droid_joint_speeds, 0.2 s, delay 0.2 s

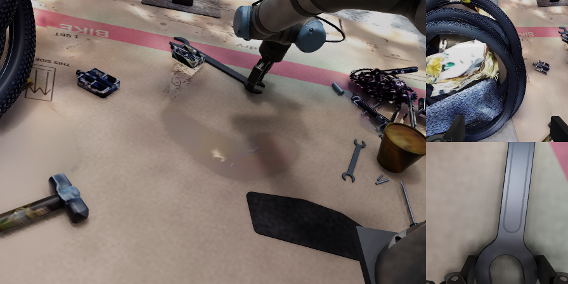R joints -77 -176 -44 -46 97 -50, 846 -299 17, 7 15 -99, 89 -45 0, 66. L joints -46 -53 -110 -86 72 41, 368 441 749, 48 -1 -88, -1 -100 0, 87. Camera -237 -61 708, 75 -11 -66, 3 -98 20

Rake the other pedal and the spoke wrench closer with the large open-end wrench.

[0.02, 0.14, -0.34, 0.21, 0.00, 0.03, 0.71, 0.00, 0.00, 0.00, 0.00, 0.00, 0.00, 0.00]
